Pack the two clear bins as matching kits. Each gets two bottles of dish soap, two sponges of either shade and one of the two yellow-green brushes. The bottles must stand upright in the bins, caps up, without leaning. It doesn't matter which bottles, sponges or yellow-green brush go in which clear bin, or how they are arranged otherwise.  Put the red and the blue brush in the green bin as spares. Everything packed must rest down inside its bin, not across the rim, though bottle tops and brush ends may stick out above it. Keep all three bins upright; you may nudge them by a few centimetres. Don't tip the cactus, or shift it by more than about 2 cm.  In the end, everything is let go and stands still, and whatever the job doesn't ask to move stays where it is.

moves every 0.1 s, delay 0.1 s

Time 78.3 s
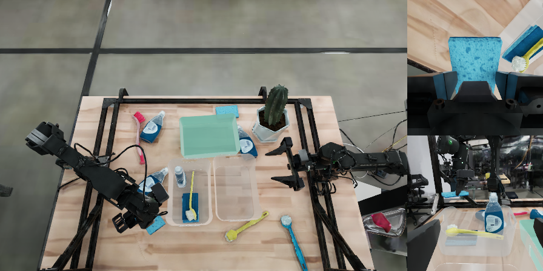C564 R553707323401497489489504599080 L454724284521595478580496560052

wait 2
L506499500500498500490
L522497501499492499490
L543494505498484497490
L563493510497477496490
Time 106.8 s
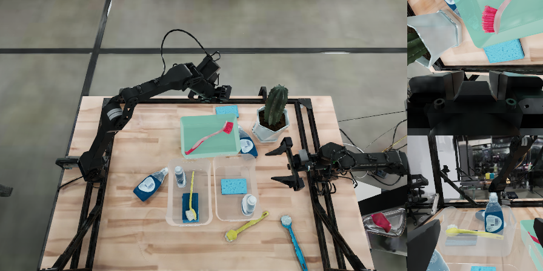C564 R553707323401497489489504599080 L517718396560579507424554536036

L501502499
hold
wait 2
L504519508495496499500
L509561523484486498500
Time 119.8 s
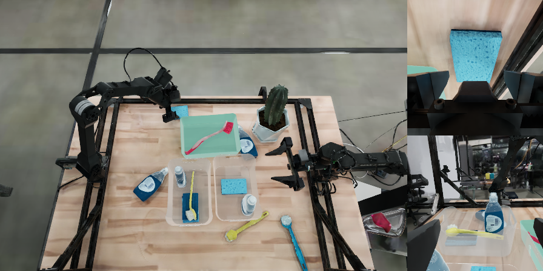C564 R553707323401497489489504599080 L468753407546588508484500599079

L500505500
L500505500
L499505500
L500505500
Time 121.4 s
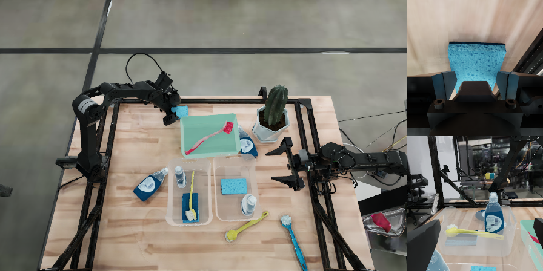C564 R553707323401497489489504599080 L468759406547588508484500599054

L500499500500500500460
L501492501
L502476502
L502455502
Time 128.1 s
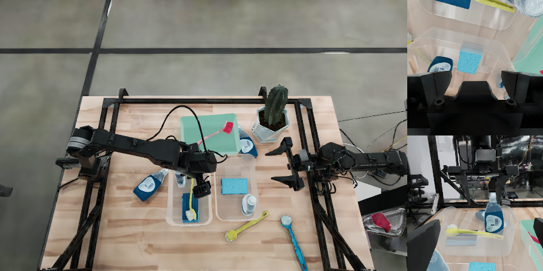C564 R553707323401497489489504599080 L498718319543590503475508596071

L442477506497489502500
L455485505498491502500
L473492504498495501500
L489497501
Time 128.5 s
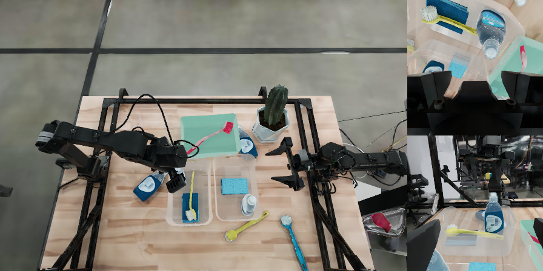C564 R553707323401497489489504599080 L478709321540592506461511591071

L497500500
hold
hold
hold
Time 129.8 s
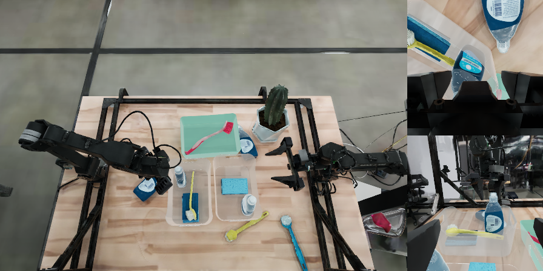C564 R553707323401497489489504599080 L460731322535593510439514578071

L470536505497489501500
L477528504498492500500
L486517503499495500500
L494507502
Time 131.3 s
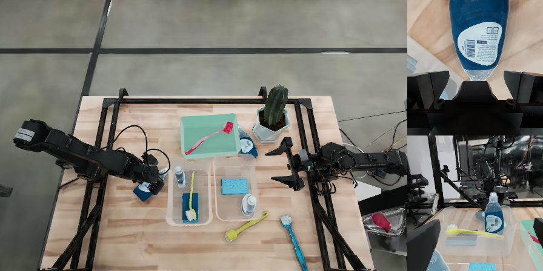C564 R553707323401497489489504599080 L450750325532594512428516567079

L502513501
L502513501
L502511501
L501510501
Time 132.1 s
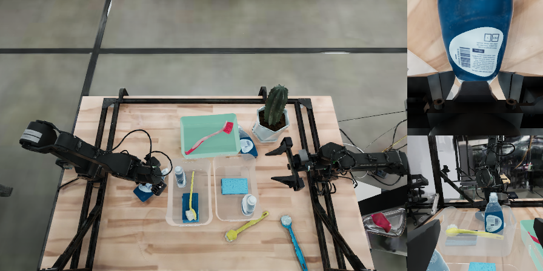C564 R553707323401497489489504599080 L450757326532594512428516567061

L500500500500500500460
L500500500500500501460
L494500499500496501490
L488501499500491500490
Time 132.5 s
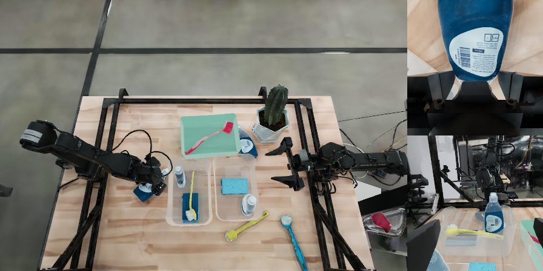C564 R553707323401497489489504599080 L450757326532594513427516567061

L488501500500491500490
L488501500499490500490
L486501499499490501490
L483501500500488501490
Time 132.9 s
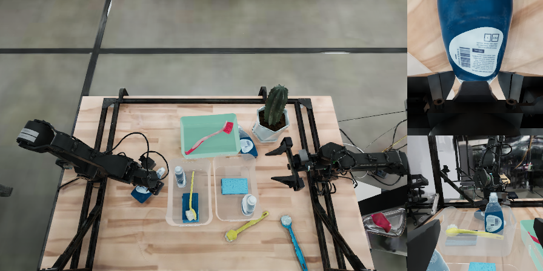C564 R553707323401497489489504599080 L446757325531594516420517557061

L488500500500491500490
L488501500500491500490
L486501500500490501490
L486500499500490500490
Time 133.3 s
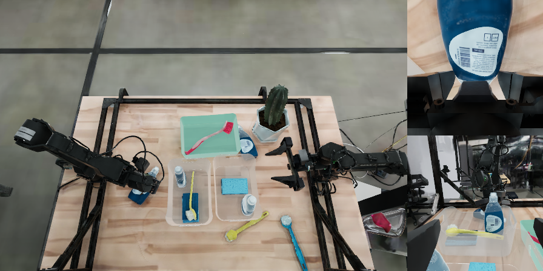C564 R553707323401497489489504599080 L442757325529594520414517547060

L491500500499494500520
L497500500499498500520
L500499500500500501518
L500499500
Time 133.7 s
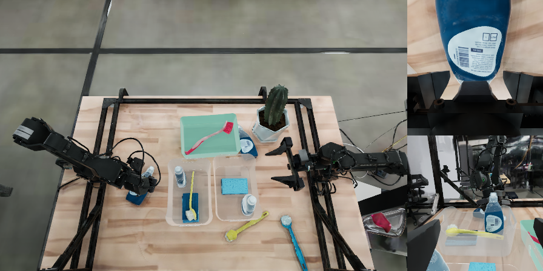C564 R553707323401497489489504599080 L438757325526594522409516538078

hold
hold
L501493499
L502487499
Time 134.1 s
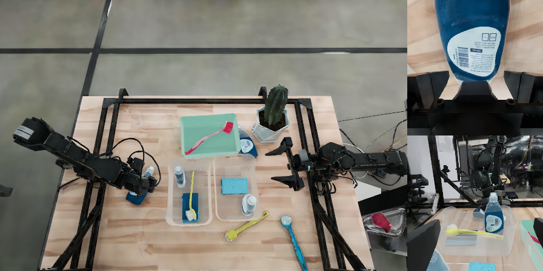C564 R553707323401497489489504599080 L437757325525594522409515538079

L502485500
L500491500
L500490500
L499487500
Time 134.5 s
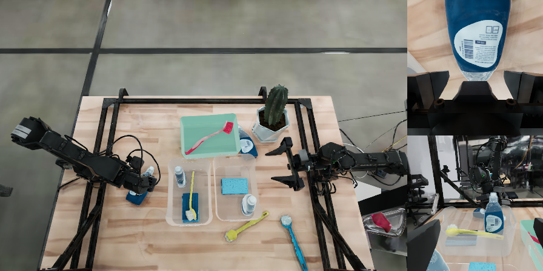C564 R553707323401497489489504599080 L438752325526594522409516538079

L499485500
L499485500
L500488500
L500493500
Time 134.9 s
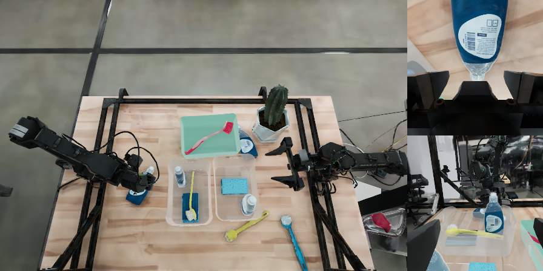C564 R553707323401497489489504599080 L438746325526594522409516538079

hold
hold
hold
hold
L502502505498501500477
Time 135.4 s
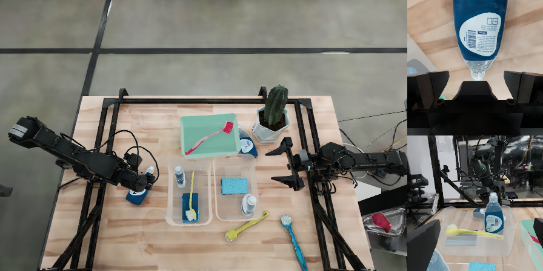C564 R553707323401497489489504599080 L438745325526594522409516538079

L505505510496501501477
L506507512495502502486
L506506511496502502500
L505506510496502501500
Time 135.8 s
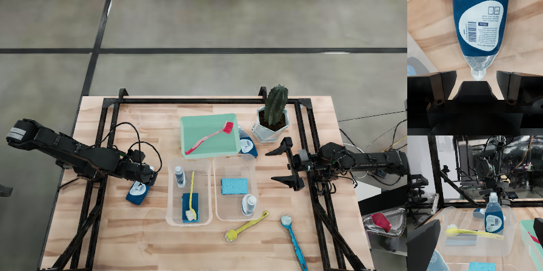C564 R553707323401497489489504599080 L439747328525595518409517539057

L503504506497501501500
L502506504
L503507504
L502509504
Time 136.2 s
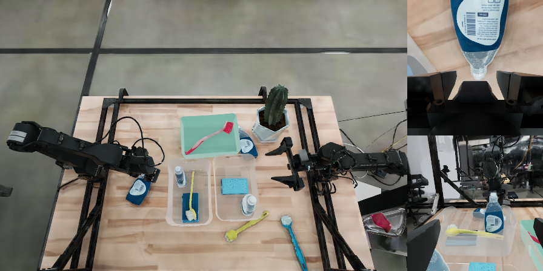C564 R553707323401497489489504599080 L441748331524596514410517540057

L502508503499501500500
L501508503
L502506503
L501506502
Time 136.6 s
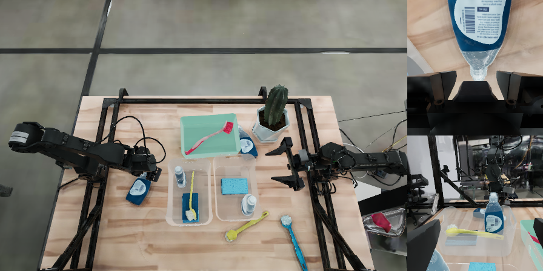C564 R553707323401497489489504599080 L442752332524596512410518540057

L501505501
L500505502
L500505502
L500506501
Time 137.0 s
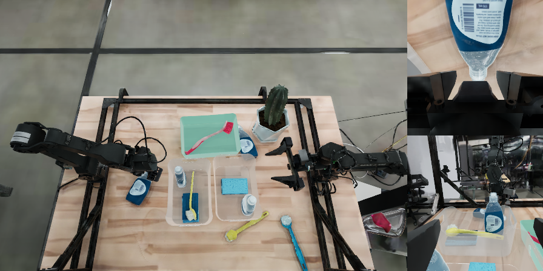C564 R553707323401497489489504599080 L442754333524596512410518540057

L500506501
L500505501
L500505501
L500505501
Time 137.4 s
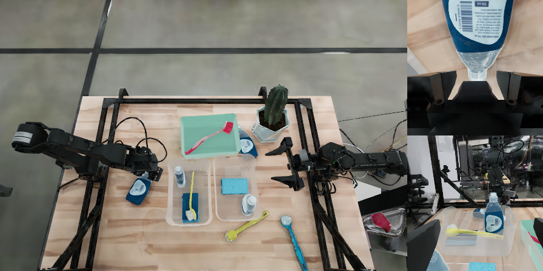C564 R553707323401497489489504599080 L443755334524596512410518540057

L500506501
L500504501
L500503500500500500484
L500503500500500500484
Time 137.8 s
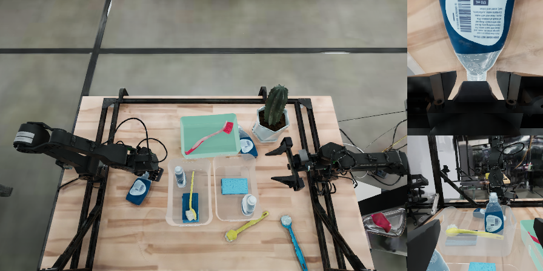C564 R553707323401497489489504599080 L443757334524596512410518540054

L500502500500500500460
L499501500500500500460
L499501500500500500470
L500501500500500500475
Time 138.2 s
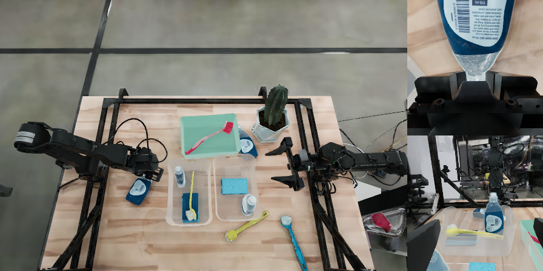C564 R553707323401497489489504599080 L443758334524596512410518540026

L500500500500500500475
L499500500500500500475
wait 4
L499494500500500500508
L498489499
L498485499
L498489499
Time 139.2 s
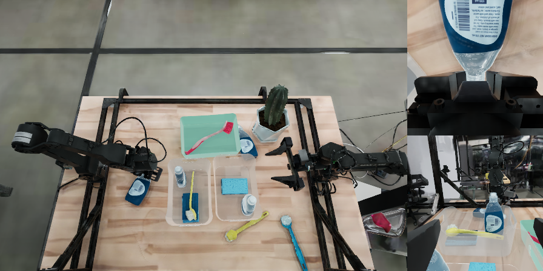C564 R553707323401497489489504599080 L442756334524596512410517540027

L499488498
L497487497
L497484497
L497484497
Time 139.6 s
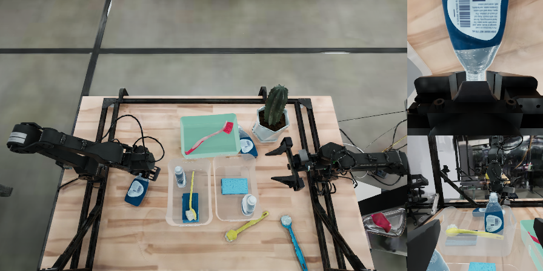C564 R553707323401497489489504599080 L440751333524596512410517541027

L497485497
L498489498
L498490496
L497488494
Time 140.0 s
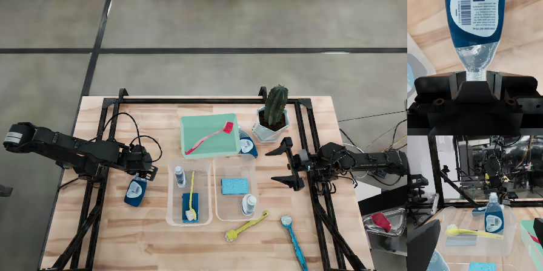C564 R553707323401497489489504599080 L439746332524596512410517541027

L496486493
L496486494
L496486494
L497489495
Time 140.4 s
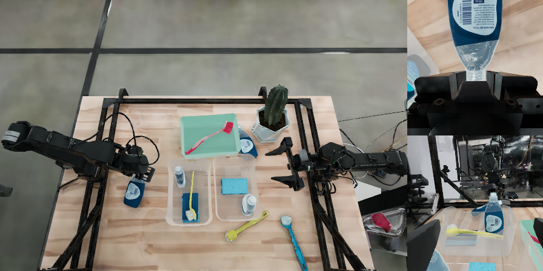C564 R553707323401497489489504599080 L437742329524596512410517541027

L499494497
L500498499
hold
L501498500
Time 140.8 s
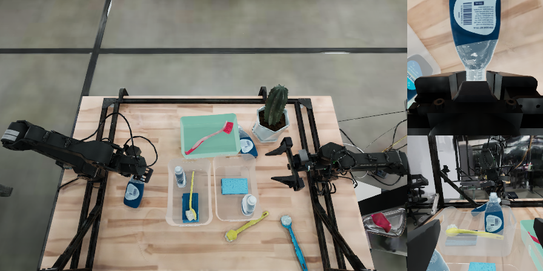C564 R553707323401497489489504599080 L436739328524596513410517541027

L501498500
hold
hold
L501499501499500500490
L501499501
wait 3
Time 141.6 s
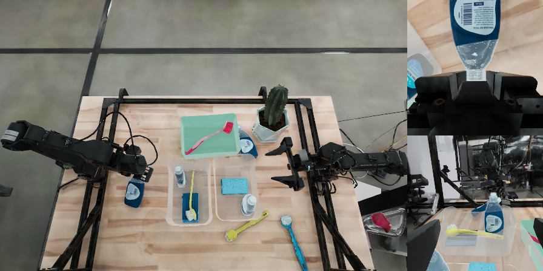C564 R553707323401497489489504599080 L437739328524596512410518540026

hold
hold
hold
L504496498500502499490
L515486495501508495490
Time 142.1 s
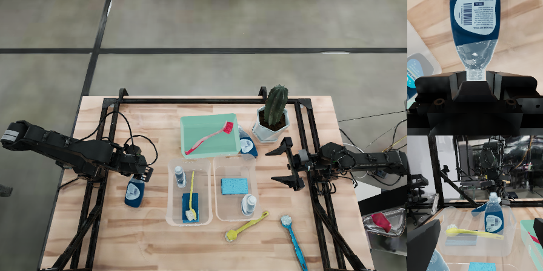C564 R553707323401497489489504599080 L437739328525596512410518540026

L530473491503515490490
L541459487505522485490
L546449483506525483490
L546443482508526481490
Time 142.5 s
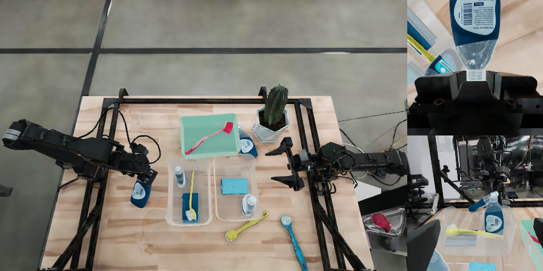C564 R553707323401497489489504599080 L449727324541591508425528560026

L543442482509525481490
L536445485509521482490
L526455487508517486490
L516472492506510491490
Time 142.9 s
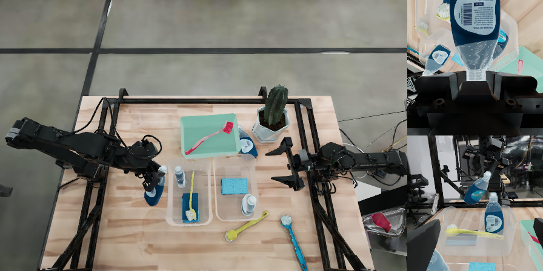C564 R553707323401497489489504599080 L466705318563578501457534584026

L506489496503504497490
L501498499
hold
hold
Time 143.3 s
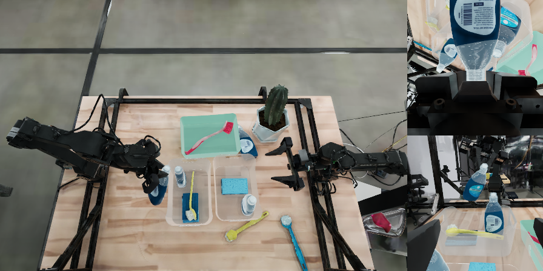C564 R553707323401497489489504599080 L468701316567574499464533588026

hold
L504500499500501499490
L512497497501503497490
L523495492503506494490
L535493488506508491490
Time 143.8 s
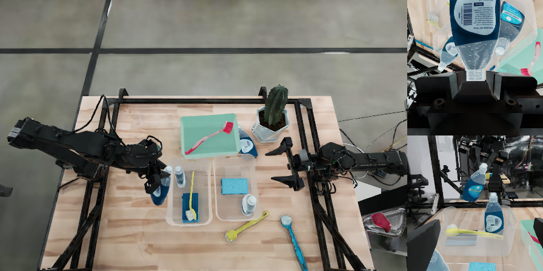C564 R553707323401497489489504599080 L472700316569573499467533588026

L544491485508510489490
L549491483509512488490
L551491482510513486490
L552492480511512485490
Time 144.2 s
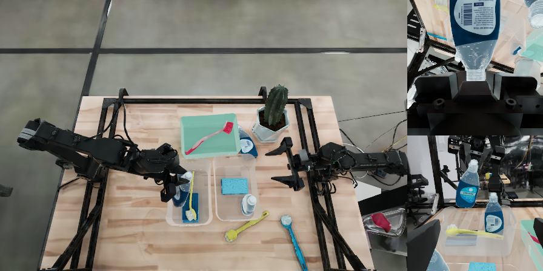C564 R553707323401497489489504599080 L489697310578562495486527595026

L551493480511511484490
L548495480512511485490
L543496483511509485490
L537497485510508487490
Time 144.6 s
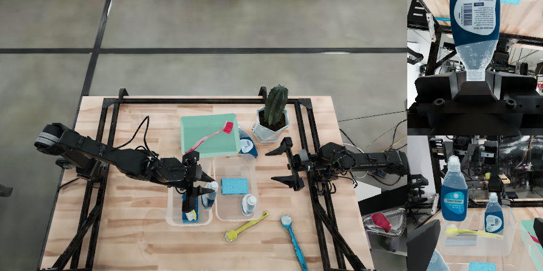C564 R553707323401497489489504599080 L510696302588546490505512599026

L529498487509506489490
L521498490507504491490
L513500494504503495490
L505499497502501498490
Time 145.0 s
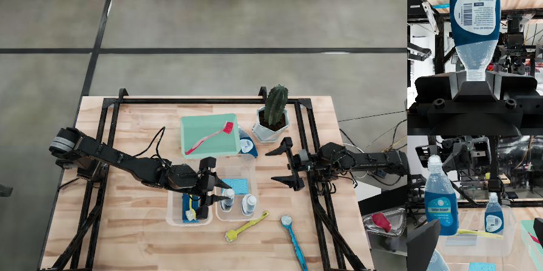C564 R553707323401497489489504599080 L521696297593535486515500599026

hold
hold
hold
hold
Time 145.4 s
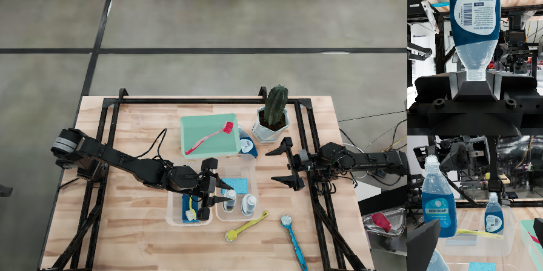C564 R553707323401497489489504599080 L521696297593534486515499599026

hold
L502507500
L505524499
L505545498
L504559499
L500560499
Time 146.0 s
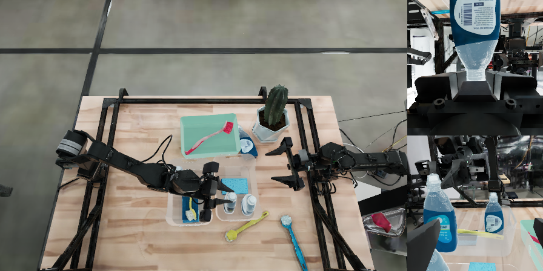C564 R553707323401497489489504599080 L523707297593534486515499599026

L496551500
L495533500
L497514500
L499503501
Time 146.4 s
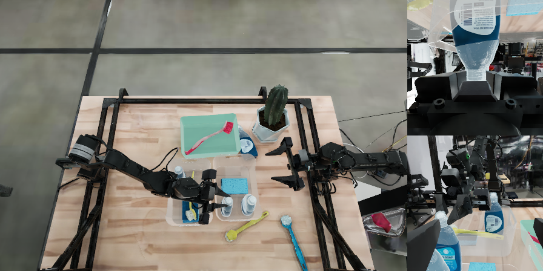C564 R553707323401497489489504599080 L522724297593534486515499599026

hold
hold
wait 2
L500502499500500500525
L500503500500500501525
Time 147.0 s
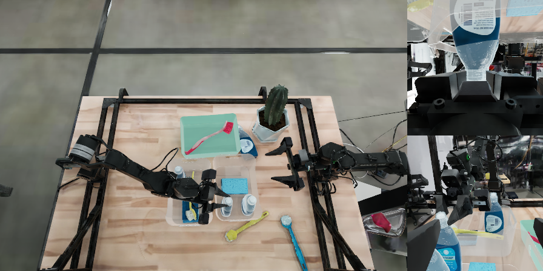C564 R553707323401497489489504599080 L521724297593534486515499599026

L500502500500500500518
hold
hold
L499502500
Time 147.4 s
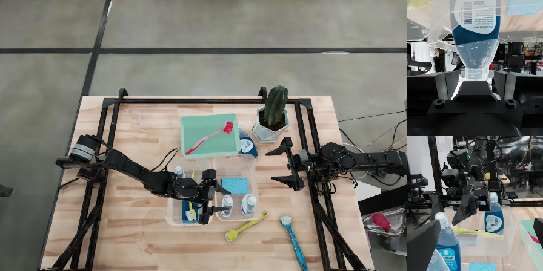C564 R553707323401497489489504599080 L522724297593533486515499599049

L499503500
L499502500
hold
hold
